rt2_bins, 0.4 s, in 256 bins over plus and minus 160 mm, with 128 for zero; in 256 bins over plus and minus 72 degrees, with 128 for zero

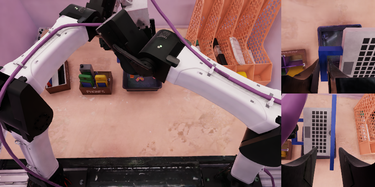R 364 4 301, 90 -10 -42, -3 -98 18, 40. L 455 95 199, 59 -19 -79, -6 -98 19, 14. Camera -24 18 701, 48 -1 -88, -1 -100 0

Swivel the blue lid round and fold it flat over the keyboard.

0 127 130 128 128 129 129 139 128 128 129 128 128 128 255
